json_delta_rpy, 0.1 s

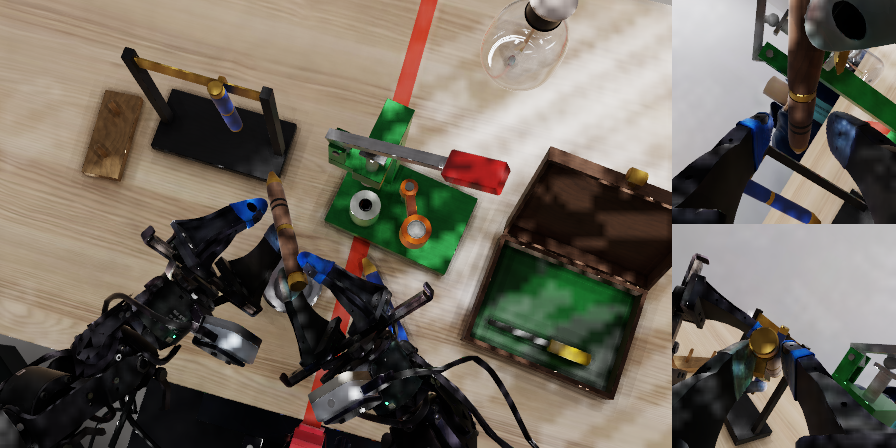R 223 41 200, 53 79 30, 62 -60 50, 16. L 266 75 172, 82 -55 19, -17 -53 -83, 35. Camera 135 -21 818, 21 6 -98, 27 -96 0

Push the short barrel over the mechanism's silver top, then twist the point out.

{"right": {"position": {"x": -0.4, "y": 1.0, "z": 0.1}, "rotation": {"roll": -3.0, "pitch": -1.9, "yaw": 2.1}, "grip": 0.00}, "left": {"position": {"x": -0.6, "y": -1.2, "z": 0.1}, "rotation": {"roll": 3.4, "pitch": 2.2, "yaw": -2.2}, "grip": 0.39}}
